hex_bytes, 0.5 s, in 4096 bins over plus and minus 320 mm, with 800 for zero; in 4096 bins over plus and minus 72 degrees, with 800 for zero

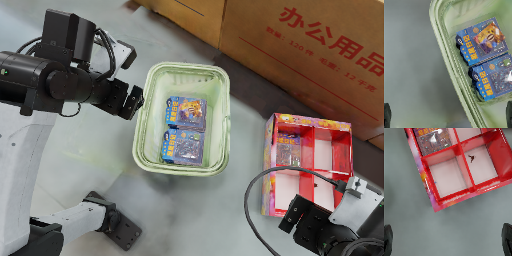R 235 492 1, 20 90 39, 88 0 -47, 96. L -160 486 262, 22 89 39, 89 -2 -46, 98. Camera 783, 0 94 34, 100 0 0

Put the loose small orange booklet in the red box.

9254A89018D885568D1228017F08008078007F1000
